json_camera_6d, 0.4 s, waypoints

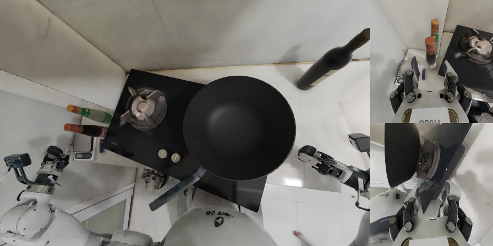R 380 100 480, -74 -42 53, 61 -10 78, 56. L -486 97 589, 1 -82 57, 97 -14 -21, 62. Camera 733, -23 -17 -96
{"right": {"position": [0.380, 0.100, 0.480], "rotation": [0.275, -0.905, -0.326, 0.614, -0.095, 0.783], "gripper": 0.056}, "left": {"position": [-0.486, 0.097, 0.589], "rotation": [-0.254, -0.551, -0.795, 0.967, -0.137, -0.214], "gripper": 0.062}}

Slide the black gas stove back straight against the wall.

{"right": {"position": [0.335, 0.231, 0.536], "rotation": [0.329, -0.941, 0.083, 0.239, 0.168, 0.956], "gripper": 0.053}, "left": {"position": [-0.486, 0.097, 0.589], "rotation": [-0.253, -0.551, -0.795, 0.967, -0.137, -0.213], "gripper": 0.063}}
